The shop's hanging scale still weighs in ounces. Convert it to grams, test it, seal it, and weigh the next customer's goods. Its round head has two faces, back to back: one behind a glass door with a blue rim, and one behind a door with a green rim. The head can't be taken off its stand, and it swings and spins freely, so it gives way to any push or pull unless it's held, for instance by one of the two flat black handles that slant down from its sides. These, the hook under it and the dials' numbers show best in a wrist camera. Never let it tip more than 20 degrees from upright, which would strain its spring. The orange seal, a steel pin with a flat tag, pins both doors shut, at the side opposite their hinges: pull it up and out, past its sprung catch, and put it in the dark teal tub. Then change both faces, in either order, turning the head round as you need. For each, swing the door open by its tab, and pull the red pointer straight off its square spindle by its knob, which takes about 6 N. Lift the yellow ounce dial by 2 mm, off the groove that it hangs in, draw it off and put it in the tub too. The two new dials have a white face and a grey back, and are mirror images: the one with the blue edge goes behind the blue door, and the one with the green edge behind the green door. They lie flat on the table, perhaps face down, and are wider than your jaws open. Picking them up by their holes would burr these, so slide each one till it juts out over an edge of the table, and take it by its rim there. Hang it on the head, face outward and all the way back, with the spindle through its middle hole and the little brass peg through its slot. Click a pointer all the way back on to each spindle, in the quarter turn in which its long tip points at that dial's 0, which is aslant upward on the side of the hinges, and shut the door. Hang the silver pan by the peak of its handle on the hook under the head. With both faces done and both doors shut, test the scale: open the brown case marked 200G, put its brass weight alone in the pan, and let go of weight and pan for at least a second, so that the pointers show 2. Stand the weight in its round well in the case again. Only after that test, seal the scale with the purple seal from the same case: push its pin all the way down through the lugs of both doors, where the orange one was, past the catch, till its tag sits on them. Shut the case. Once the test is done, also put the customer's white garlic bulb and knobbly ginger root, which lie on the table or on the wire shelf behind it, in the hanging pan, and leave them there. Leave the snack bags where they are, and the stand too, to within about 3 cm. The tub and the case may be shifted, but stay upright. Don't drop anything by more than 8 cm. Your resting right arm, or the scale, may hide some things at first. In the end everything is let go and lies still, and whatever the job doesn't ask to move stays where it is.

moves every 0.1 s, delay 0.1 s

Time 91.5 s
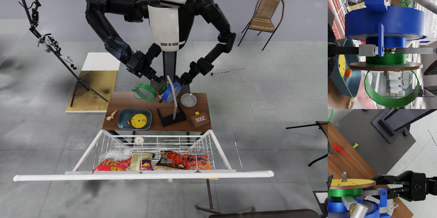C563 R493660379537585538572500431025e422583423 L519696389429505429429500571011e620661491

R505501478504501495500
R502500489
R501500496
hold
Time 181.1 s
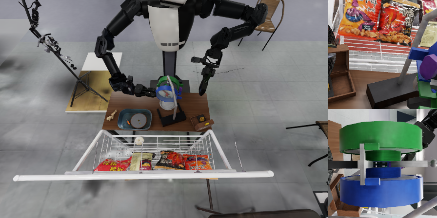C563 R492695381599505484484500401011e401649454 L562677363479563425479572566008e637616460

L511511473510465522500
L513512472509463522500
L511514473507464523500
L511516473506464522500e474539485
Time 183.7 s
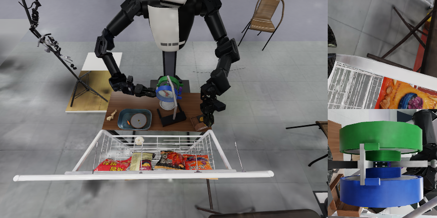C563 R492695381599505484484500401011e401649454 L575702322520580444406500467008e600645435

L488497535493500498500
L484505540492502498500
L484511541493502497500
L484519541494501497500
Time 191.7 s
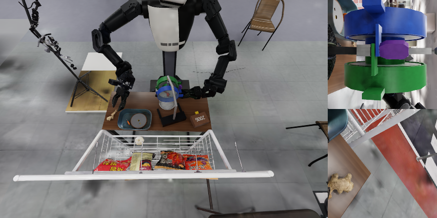C563 R408716355450558436432520570061e396647461 L523695379400505493493500600011e611660458

R475509483507524500500
R478507485505521500500
R485504489503515500500
R491502493502509499500
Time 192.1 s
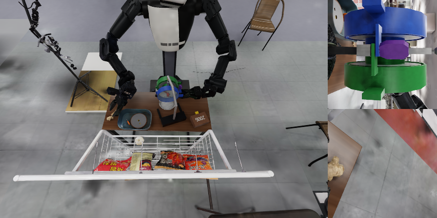C563 R400720350434562458455512588061e407654451 L523695379400505493493500600011e611660458

R495499496501505499500
R498497497
R501498498
R501498499
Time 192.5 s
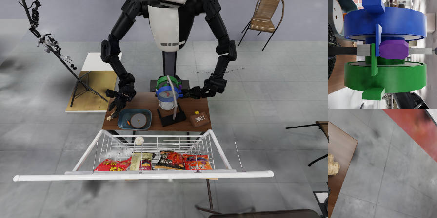C563 R398721349433563461458511590061e410654448 L523695379400505493493500600011e611660458

R501498499
R501498499
R501498499
R501498499
R502498498
R502499498
hold
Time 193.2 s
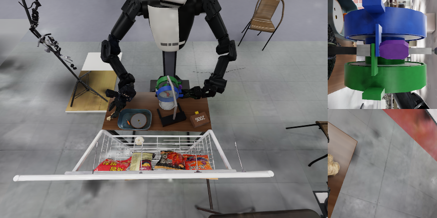C563 R399720349433563461458512590061e410654448 L523695379400505493493500600011e611660458

hold
hold
R494507496499499500500
R490514492
R485520492500499501500
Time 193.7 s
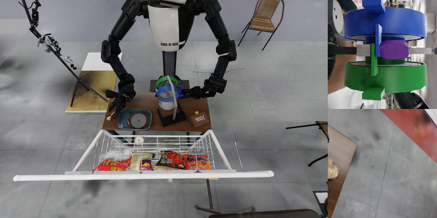C563 R397723347434563460458513590061e411655448 L523695379400505493493500600011e611660458

R485523491
R485519494
R489515496
R494507497501500500460
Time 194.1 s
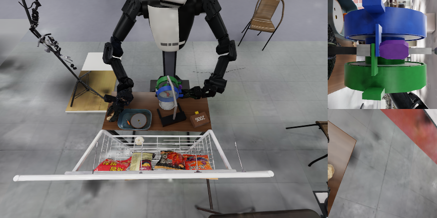C563 R391731344434562459457513589061e414657446 L523695379400505493493500600011e611660458

R498502499501500500460
R499500499500500500460
R500500500500500500464
R501500500500499500465
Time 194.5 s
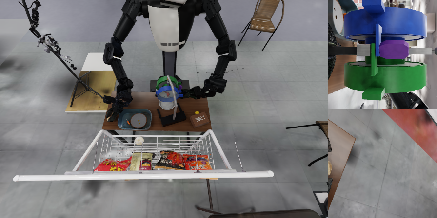C563 R391731344434563460457512589036e415657445 L523695379400505493493500600011e611660458

R501500500500499500465
hold
hold
hold
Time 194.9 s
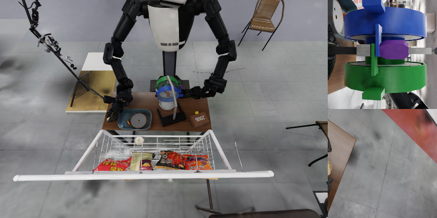C563 R391731344434563459456512589036e414656446 L523695379400505493493500600011e611660458

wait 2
R499492500
R499483500
R502471502
R505462503
R513466511
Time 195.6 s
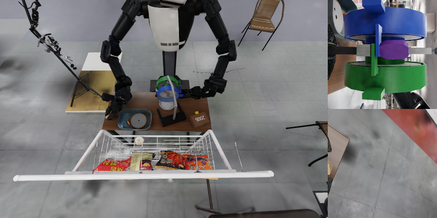C563 R391721345433563460456511589036e409653448 L523695379400505493493500600011e611660458

R520474520499498500490
R535484529499489501490
R544487534499482503490
R554495536499475505490
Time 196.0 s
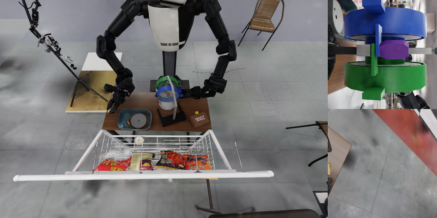C563 R403712356438560450445511583036e400649456 L523695379400505493493500600011e611660458

R559500533498470506490
R558505533499468506490e483492530
R556506532500468506490e485491528
R553506531499468506490
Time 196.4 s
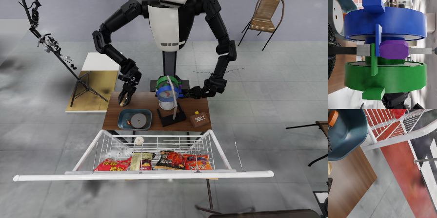C563 R426712368462553424413506549036e392645467 L523695379400505493493500600011e611660458

R553505530499468506490
R552507532499469507490
R553505530498469507490
R553506531499469507490
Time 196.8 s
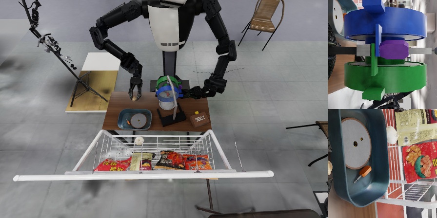C563 R449713379497547412400498502036e388640473 L523695379400505493493500600011e611660458

R552504530499469507490
R555504526499473507490
R559504522498477506490
R566502513498486503490e518532495
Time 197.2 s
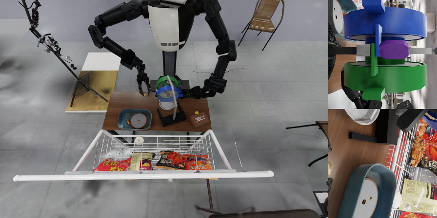C563 R473715391528547416408487462036e389641473 L523695379400505493493500600011e611660458

R565503507499495502490e528545493
R565500500499504500490
R561501495500510500490
R550502489500510499490
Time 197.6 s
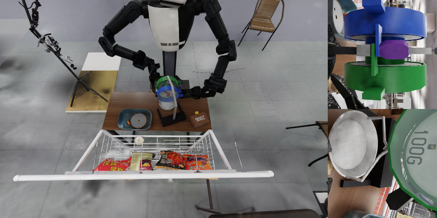C563 R499717392524548415408484465036e403658469 L523695379400505493493500600011e611660458

R537502483499510499490
R519506473499511500490
R512506467500511500490
R502506462500511501490e533515494
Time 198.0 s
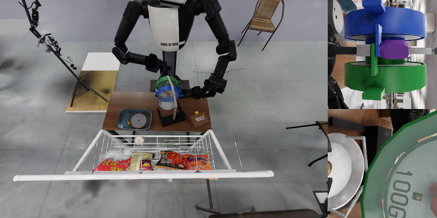C563 R509719383512547413403485479036e421671465 L523695379400505493493500600011e611660458

R502505463499510500490e531512495
R499507468500507500490
R499505472500504500490
R499503478
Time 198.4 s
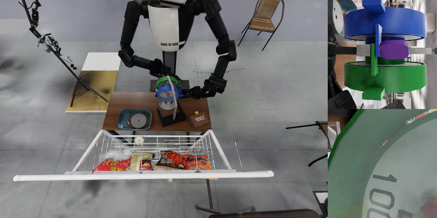C563 R510721371503547412402485488036e430674462 L523695379400505493493500600011e611660458

R500504486
R500503493500501500514
R500500496500501500508
R500499498500500500506
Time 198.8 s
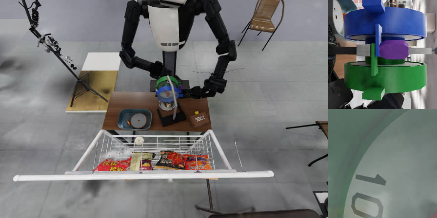C563 R510723367503547412402485489042e432674460 L523695379400505493493500600011e611660458

R501499498
R501499499
R501498499
R501498499
R501498499
R501498499
R501498499
R501499499
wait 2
R500498507
R500496514
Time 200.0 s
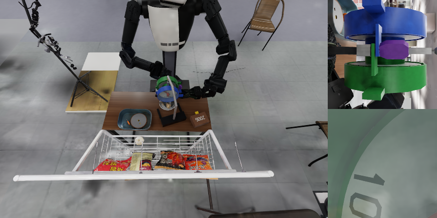C563 R510722368503547412402485489042e431674461 L523695379400505493493500600011e611660458

R499496524
R499496529
R500495536500496500500
R500493539500492500500
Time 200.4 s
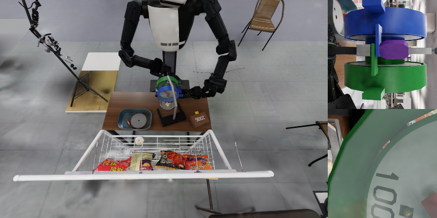C563 R510719379505547412402485487042e426674465 L523695379400505493493500600011e611660458

R499491545500487501500e467490521
R500488549500483500500e462485522
R495490539502487500500
R491492526502491500500
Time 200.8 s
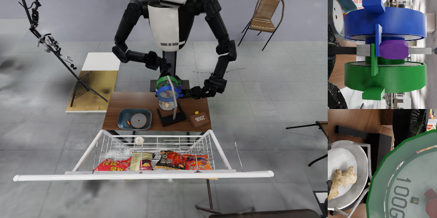C563 R509715396521547415406485468042e414669471 L523695379400505493493500600011e611660458

R485493508501495499506
R478496497501499499506
R465494480502503499513
R455494469504506499511
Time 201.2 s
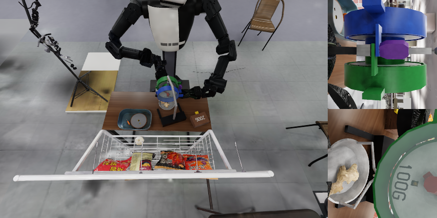C563 R501713396525550417407488464049e404661472 L523695379400505493493500600011e611660458

R448490460503507499516
R447489460502507499512
R446491458502507499516e482477500
R447494456503507499512e486481499
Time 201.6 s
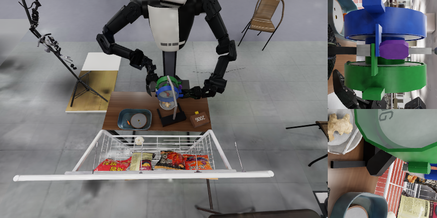C563 R481710380520553418404492472066e396651470 L523695379400505493493500600011e611660458

R450497451503508500513
R455499446503509500509
R464501440503509499508
R472503437504508499505
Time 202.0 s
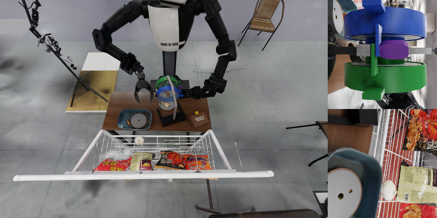C563 R464710359512558419402495483079e396648465 L523695379400505493493500600011e611660458

R480506435504508499500
R484507432503508499500
R488510435503507498500
R486510437504508499500e541509460
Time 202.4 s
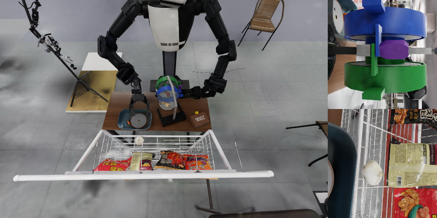C563 R459713333506562422400499492082e407653451 L523695379400505493493500600011e611660458

R487509447504507500500e539505465
R490506455503506499500
R490506470502504500500
R493505482501503500500
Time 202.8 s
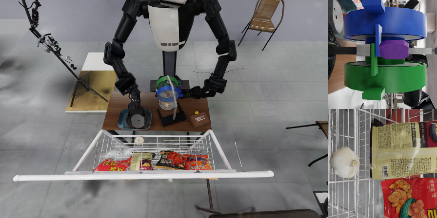C563 R456715314501565424400500499082e419654439 L523695379400505493493500600011e611660458

R495505494
R498503499
R499502500
R499502500
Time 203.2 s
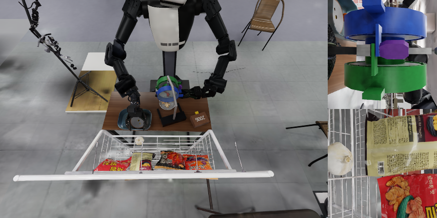C563 R455716312500565424400500500082e422653436 L523695379400505493493500600011e611660458

hold
hold
R499502501
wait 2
R502507495500498500500
R504512490501497500500
R505518484501497500500
R505521479500497500500
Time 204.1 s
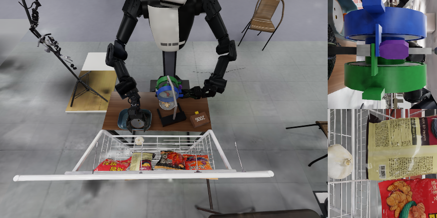C563 R457720308504565424400501496082e427652433 L523695379400505493493500600011e611660458

R501523480
R497522481
R496516485
R496513490
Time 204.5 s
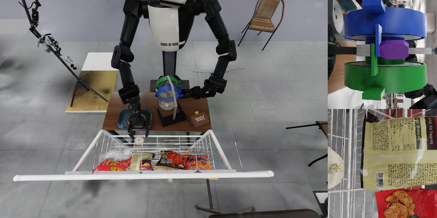C563 R459728301505565424400501494082e439649426 L523695379400505493493500600011e611660458

R495506495500501501460
R496502499501501501460
R496501500500501501460
R499500500500500500460
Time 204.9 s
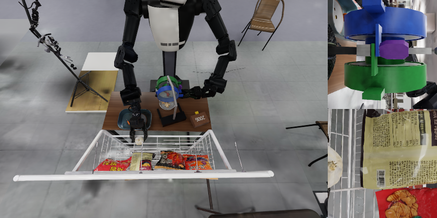C563 R458730299504566425400500495061e444648423 L523695379400505493493500600011e611660458

R500501500500500500460
R500500500500500500460
hold
hold
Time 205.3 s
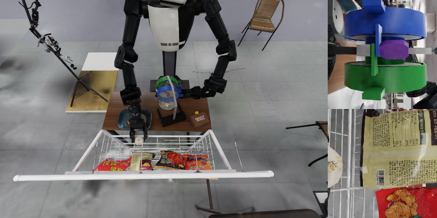C563 R458729299504565424400500495061e445648423 L523695379400505493493500600011e611660458

hold
R498501501
R498501501
hold
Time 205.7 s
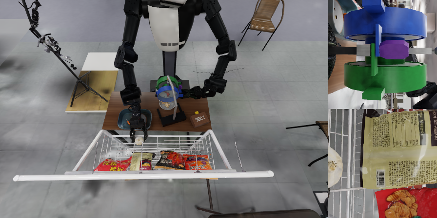C563 R458730299504565424400500495061e444648424 L523695379400505493493500600011e611660458

hold
hold
R499492500
R499484500
R501468503
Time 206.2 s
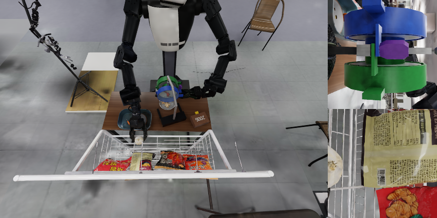C563 R457727300503566425400499495061e440648425 L523695379400505493493500600011e611660458

R504458507
R506461515
R509468523
R509485539
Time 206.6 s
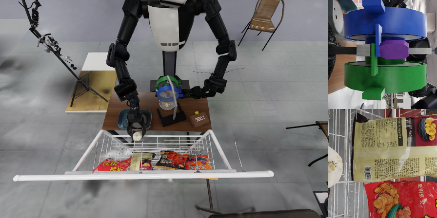C563 R457713306503566425400500496061e426650432 L523695379400505493493500600011e611660458

R509493548
R511500560
R511500565
R512500567e475516548
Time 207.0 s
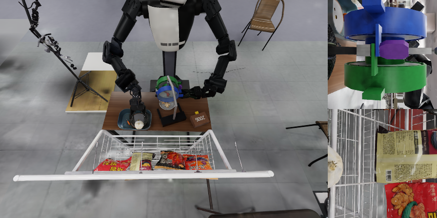C563 R460712329503566425400499496061e413655447 L523695379400505493493500600011e611660458

R511501567e479513548
R511501568
R510500567500498499490
R514501567499493499490
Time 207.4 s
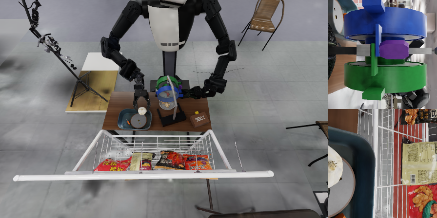C563 R463713357504566425400500494061e402656465 L523695379400505493493500600011e611660458

R515502567498489499490
R519504564497482498490
R523506560496476497490e473467533
R524507547496478498490e483477522
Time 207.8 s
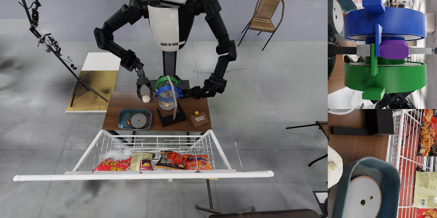C563 R470713382525561424405501469061e392649479 L523695379400505493493500600011e611660458

R525507535496482499490
R534505522497489499490
R543506516499494499490
R557502505498501498490
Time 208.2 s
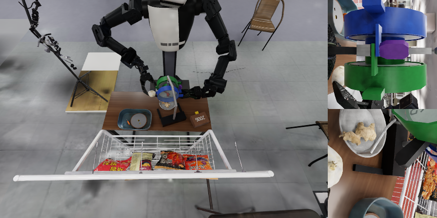C563 R484716393539557428412500453061e394650483 L523695379400505493493500600011e611660458

R562502496499508499490
R557502493500508498490
R545502489499506499490
R529506482500504500490
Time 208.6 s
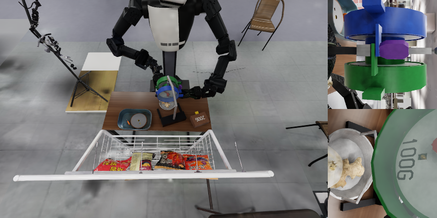C563 R505717390531556423407500463061e411668482 L523695379400505493493500600011e611660458

R521507479e530517490
R509508478e520510493
R506509483
R502510488
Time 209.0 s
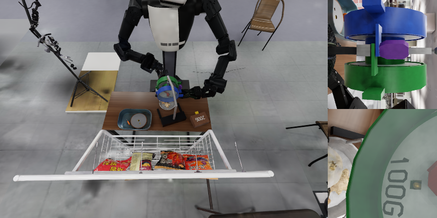C563 R511721383530557423407500464061e420674479 L523695379400505493493500600011e611660458

R502509492
R502506496500501500514
R502501498499501500513
R502499500499500500511
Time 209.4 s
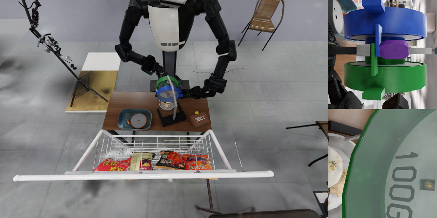C563 R512723381529556423407500464068e422675478 L523695379400505493493500600011e611660458

R501501500500500500506
hold
hold
hold
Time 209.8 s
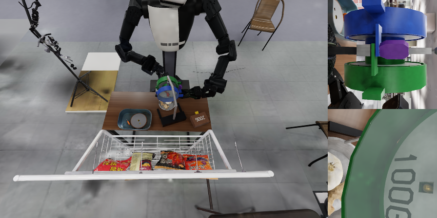C563 R512723381529556423407500464073e422675478 L523695379400505493493500600011e611660458

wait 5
L500500500500500500519
L500500500500500500519
L500500500500500500516
L500500500500500500507
hold
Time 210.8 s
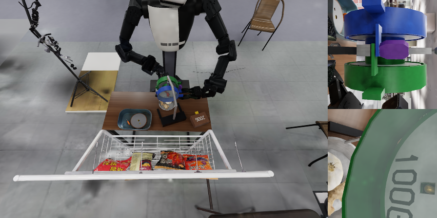C563 R512723381529556423407500464073e423675478 L523695379400505493493500600028e611660458

hold
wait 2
R497494506 L506499501
R495488513 L512498501
R490485526 L527495502
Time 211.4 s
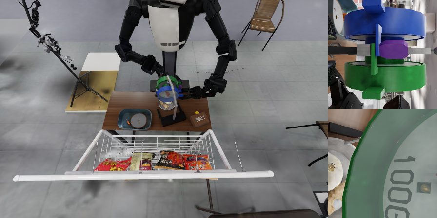C563 R511721383529556422407500464073e420674480 L525695379400505493493500600029e612659459

R486484535 L538493503
R482482549 L539494501
R479477559 L533495501
R482474555 L522497501
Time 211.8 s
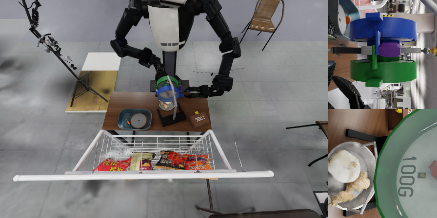C563 R503713401529556422406499465073e410668489 L539692380400505493493500600029e617656461

R486473546 L515499501
R491479529e483482517 L507499501
R495487519e490488512 L504500500
R497494509
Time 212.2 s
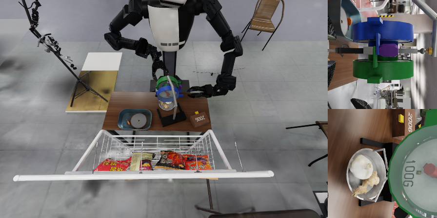C563 R499705415530556423407500464073e402660496 L542691380400505493493500600029e618655461

R498498503
hold
hold
hold
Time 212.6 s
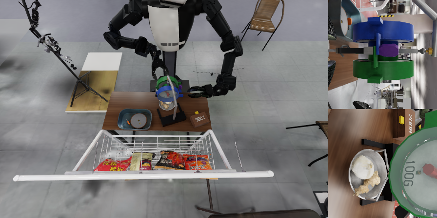C563 R499705415530556423407500464073e401659497 L543692380400505493493500600029e618655461

hold
hold
hold
hold
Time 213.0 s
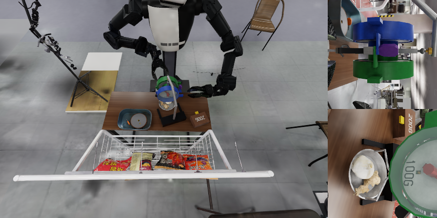C563 R499705416530556423407500464073e401659497 L543691380400505493493500600029e618655461

hold
hold
hold
hold
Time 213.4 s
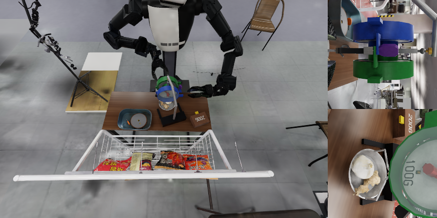C563 R499705416529556423407500464073e401659497 L543691380400505493493500600029e618655461

hold
